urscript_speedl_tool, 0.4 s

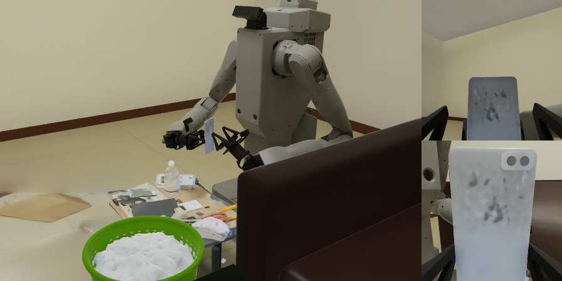R -15 665 1837, 84 -22 -49, -51 1 -86, 73. L 38 617 1800, -68 -62 40, 51 1 86, 89. Camera 967, 0 34 94, 100 0 0

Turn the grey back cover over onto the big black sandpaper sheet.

speedl(in_tool([0.001, 0.000, 0.000, 0.00, 0.00, 0.00]), a=5) # right
rq_move(78) # right
speedl(in_tool([0.001, -0.001, -0.001, 0.01, 0.00, 0.00]), a=5) # left
rq_move(3) # left
